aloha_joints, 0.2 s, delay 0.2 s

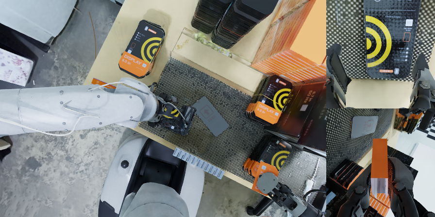R joints -58 16 7 -124 -148 31 -12, 216 -238 165, 36 80 -48, 0 52 85, 14. L joints 16 -45 13 -105 39 -24 -39, 310 89 57, -1 -39 -92, -100 6 -1, 90. Camera 337 107 708, -2 -1 -100, 30 -95 0
[0.272, -0.786, 0.230, -1.827, 0.687, -0.416, -0.674, 0.75, -1.013, 0.271, 0.129, -2.167, -2.589, 0.539, -0.204, 0.12]

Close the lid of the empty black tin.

[0.328, -0.724, 0.206, -1.864, 0.741, -0.430, -0.629, 0.74, -1.013, 0.271, 0.129, -2.167, -2.589, 0.539, -0.204, 0.08]
